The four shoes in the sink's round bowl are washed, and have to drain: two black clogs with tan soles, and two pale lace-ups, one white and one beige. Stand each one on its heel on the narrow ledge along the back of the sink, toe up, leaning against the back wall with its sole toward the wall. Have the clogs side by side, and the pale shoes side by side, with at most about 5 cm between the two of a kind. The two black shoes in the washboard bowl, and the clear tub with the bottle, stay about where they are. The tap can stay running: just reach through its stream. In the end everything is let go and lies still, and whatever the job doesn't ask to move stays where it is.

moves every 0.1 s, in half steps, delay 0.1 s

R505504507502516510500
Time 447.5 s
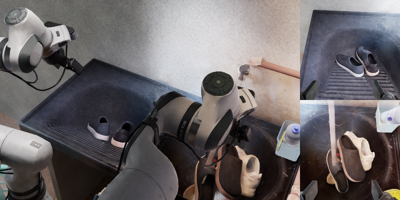C541 R562710453522589540588499453089e478660328 L430705530524586544589499454089e377659386

R507510514504530522500
R513516523505548532500
R522520530506558540500
R531520538503566544460
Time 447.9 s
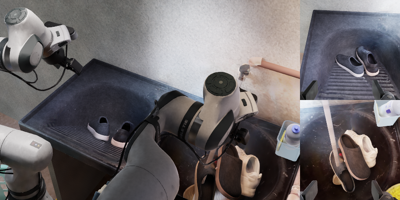C541 R561712454518590540578512439089e479657331 L430705530524586544589499454089e377659386

R537522542501570544460
R537524544499572545460
R536526546498574546464
R536530546497574544475
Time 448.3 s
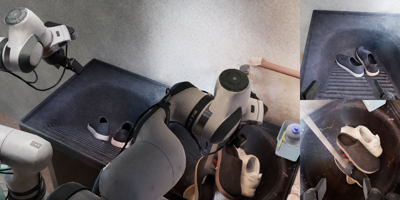C541 R564716458510592537548528417055e481649340 L430705530524586544589499454089e377659386

R536530546495574544485
R536534546494574543495
R536534546492574543500
R534538547492574541500
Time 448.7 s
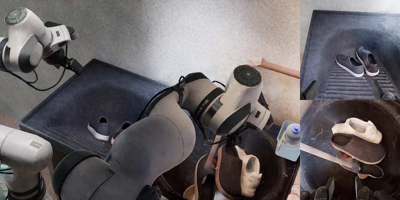C541 R567721462503594533509533406040e485641352 L430705530524586544589499454089e377659386

R534540547490576542500
R532542548487576541500
R532544548487576541500
R532546548485576542500
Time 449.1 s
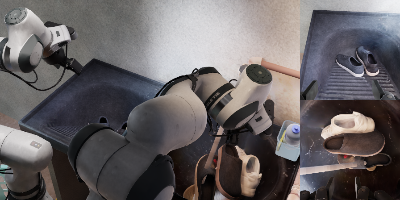C541 R570727467496596529468526409039e491635364 L430705530524586544589499454089e377659386

R530548547485576542500
R530550547483574540500
R528552547481574541500
R525554546480574539500
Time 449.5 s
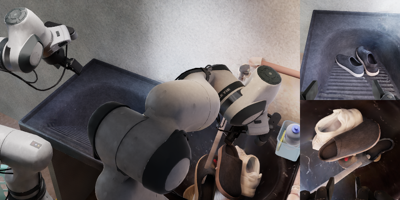C541 R573735472489596525433512427039e500632375 L430705530524586544589499454089e377659386

R524556547478574540500
R524558547476576539500
R524560547476576539500
R524562547475574537500
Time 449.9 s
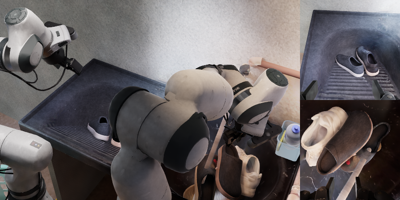C541 R576744476482596521410493456039e509631386 L430705530524586544589499454089e377659386

R522562547475572537500
R521558546474566535500
R520554544476562532500
R517546541479552529500
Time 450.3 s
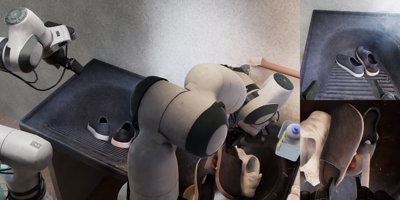C541 R578753481475595516403476491039e519633395 L430705530524586544589499454089e377659386

R516538537481546524500
R510522528490532519500
R506508521494518513500
R502498516497510510500
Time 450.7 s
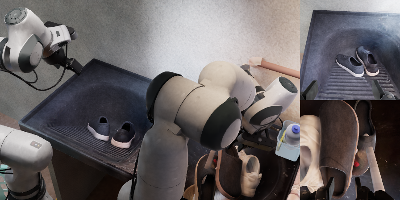C541 R580759483471595514405469509039e526635401 L430705530524586544589499454089e377659386

R500492513499506509500
R500490511500504506500
R500492511500504506500
R499494509502502506500
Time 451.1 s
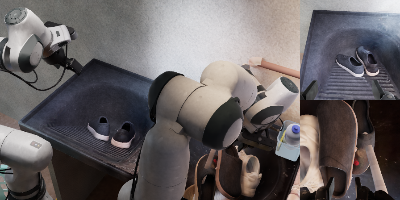C541 R580758484469594514406468511039e527635402 L430705530524586544589499454089e377659386

R500498506
R499500504
hold
hold
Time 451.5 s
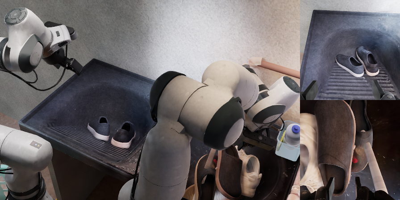C541 R580758485468593515407466512039e528636402 L430705530524586544589499454089e377659386

hold
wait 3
R492528503
R484556508499500503500
R484562508
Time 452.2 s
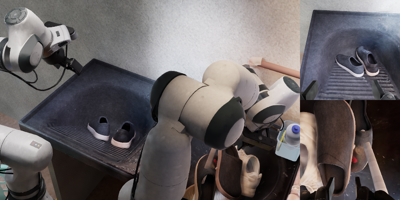C541 R579759486466593514407465512039e529636403 L430705530524586544589499454089e377659386

R481580511
R477590513
R480570509
R479562508
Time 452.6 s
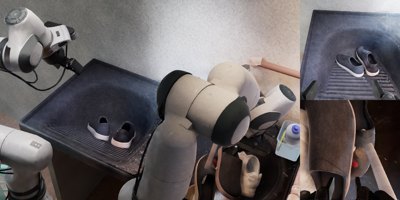C541 R576770487464592514408463512039e532638407 L430705530524586544589499454089e377659386

R483552506502500493500
R489536504502500493500
R492524503502500493500
R496514499
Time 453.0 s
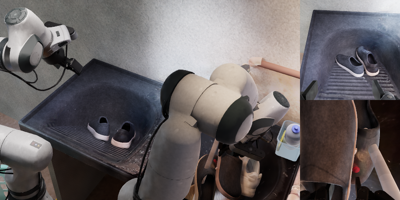C541 R574776488464592514408463512039e534640409 L430705530524586544589499454089e377659386

R499508498
R499508498
R499508498
R497506497501500496461
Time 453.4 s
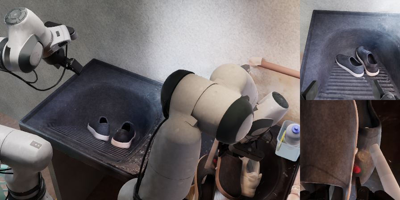C541 R574776488466593514408464512039e534640410 L430705530524586544589499454089e377659386

R497504497499500498461
R499500496499500498463
R502496495500500500474
R502496495500500500482
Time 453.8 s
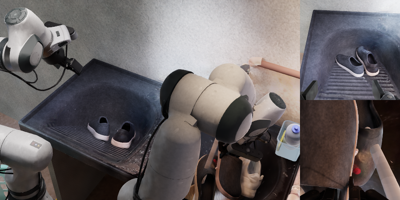C541 R574777489467593514407465512010e534640410 L430705530524586544589499454089e377659386

R502498493500500500490
R501496497500500500490
R501494502500500500491
R501494502
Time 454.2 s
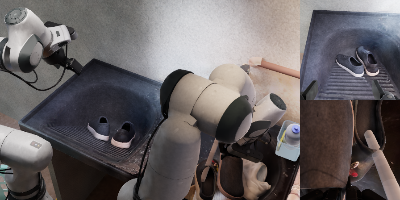C541 R574777488466593514407465512009e534640410 L430705530524586544589499454089e377659386

R501494502
R501494502
R500496500
R498478501
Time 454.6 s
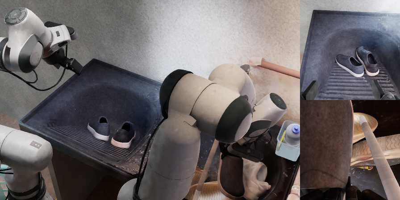C541 R574777488467593514407465512009e533639409 L430705530524586544589499454089e377659386

R497460499
R497426499
R497398499
R499370498
